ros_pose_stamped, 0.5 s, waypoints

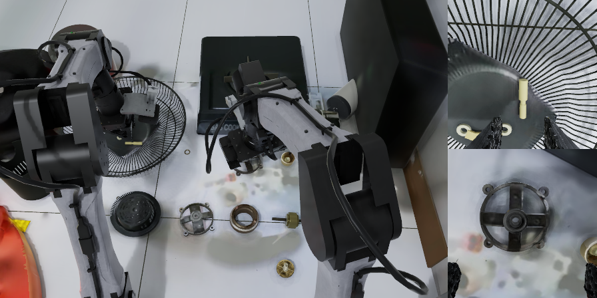R 370 -24 70, 20 5 -98, 48 -87 6, 93. L 402 265 65, 2 -17 -99, -99 -10 0, 33. Camera -96 -17 779, 55 7 -83, 12 -99 0
right_pose: {position: {x: 0.3700, y: -0.0243, z: 0.0704}, orientation: {x: 0.962, y: 0.251, z: 0.106, w: 0.003}}
right_gripper: {position: 0.0932}
left_pose: {position: {x: 0.4021, y: 0.2652, z: 0.0650}, orientation: {x: 0.740, y: -0.667, z: 0.063, w: 0.058}}
left_gripper: {position: 0.0325}

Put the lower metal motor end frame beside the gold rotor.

right_pose: {position: {x: 0.3807, y: -0.0129, z: 0.0624}, orientation: {x: 0.964, y: 0.234, z: 0.123, w: -0.028}}
right_gripper: {position: 0.0926}
left_pose: {position: {x: 0.4014, y: 0.2646, z: 0.0645}, orientation: {x: 0.741, y: -0.667, z: 0.063, w: 0.056}}
left_gripper: {position: 0.0321}
